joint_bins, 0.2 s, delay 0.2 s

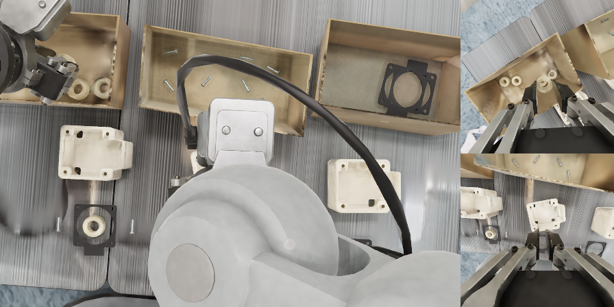R joints -30 73 -62 74 111 -18 54, 278 14 108, 3 5 -100, 12 -99 -5, 14. L joints 11 -56 84 -70 -97 20 -22, 392 196 105, 16 -6 -99, -40 -92 -1, 25. Camera 308 5 688, 2 0 -100, 11 -99 0

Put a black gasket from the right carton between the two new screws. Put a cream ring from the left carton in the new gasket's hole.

133 128 131 126 129 122 127 34 129 129 127 117 125 127 117 38
